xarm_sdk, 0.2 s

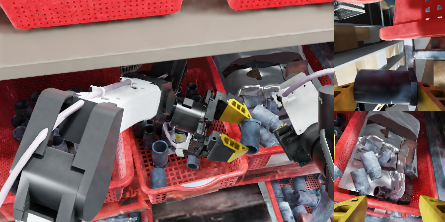R 327 -258 212, 84 -18 -51, 10 -87 48, 53. L 350 -166 164, -39 -89 -23, 90 -42 10, 57. Camera -76 50 738, 66 -12 -74, -17 -98 0
right.set_servo_cartesian([326.9, -258.1, 212.2, 136.7, -45.7, 40.9])
right.set_gripper_position(481)
left.set_servo_cartesian([349.9, -165.5, 164.2, 155.9, 75.6, 41.6])
left.set_gripper_position(513)

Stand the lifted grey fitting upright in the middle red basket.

right.set_servo_cartesian([305.8, -234.0, 210.7, 126.8, -35.7, 54.4])
right.set_gripper_position(491)
left.set_servo_cartesian([365.7, -174.2, 163.5, 200.8, 79.6, 84.6])
left.set_gripper_position(386)
